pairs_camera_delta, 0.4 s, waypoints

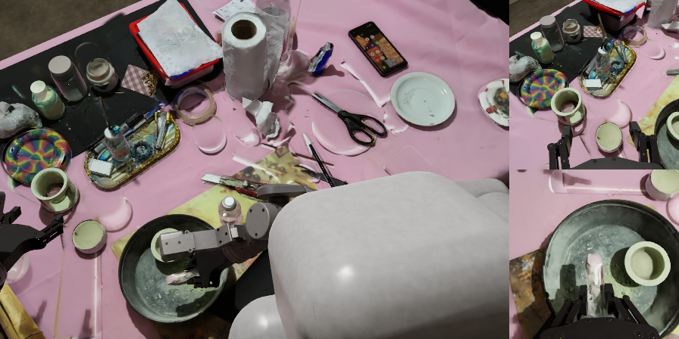R -122 201 941, -61 46 64, -22 -88 42, 21. L -385 84 866, 14 -49 86, 98 17 -7, 72. Camera 1034, 0 -42 -91

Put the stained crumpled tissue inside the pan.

R: position x=-29 y=+34 z=+48 rotation rx=+0.7 ry=-3.0 rz=-7.5 grip=-21
